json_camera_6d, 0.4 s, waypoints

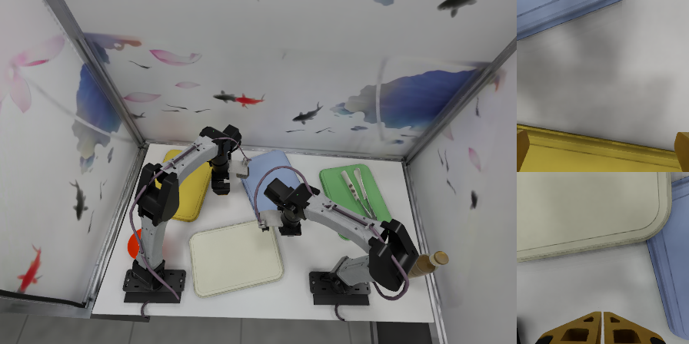R 90 189 904, -10 50 86, -4 -87 50, 0. L -132 28 1016, 0 53 85, 5 85 -53, 94. Camera 979, 1 -51 -86
{"right": {"position": [0.090, 0.189, 0.904], "rotation": [-0.994, -0.011, -0.108, -0.044, -0.866, 0.498], "gripper": 0.000}, "left": {"position": [-0.132, 0.028, 1.016], "rotation": [0.999, -0.040, 0.030, 0.050, 0.848, -0.528], "gripper": 0.094}}

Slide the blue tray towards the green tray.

{"right": {"position": [0.083, 0.239, 0.965], "rotation": [-0.977, 0.176, -0.116, -0.211, -0.841, 0.499], "gripper": 0.000}, "left": {"position": [-0.108, 0.048, 1.079], "rotation": [0.997, 0.076, -0.017, -0.074, 0.854, -0.516], "gripper": 0.094}}
